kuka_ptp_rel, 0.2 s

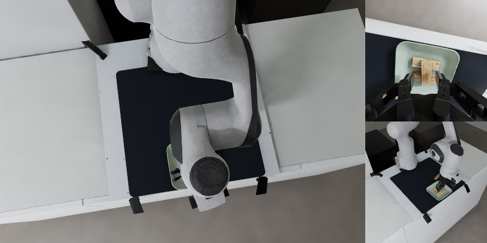R joints 27 6 -16 -152 0 147 -55, 370 65 58, -17 -6 -98, 36 -93 -1, 42. Camera 480 46 944, -26 -2 -97, -2 100 -1

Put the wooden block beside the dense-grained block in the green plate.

PTP_REL {A1 -0.81, A2 -3.24, A3 0.56, A4 0.23, A5 -0.92, A6 -3.31, A7 0.45}
GRIP(82.2)
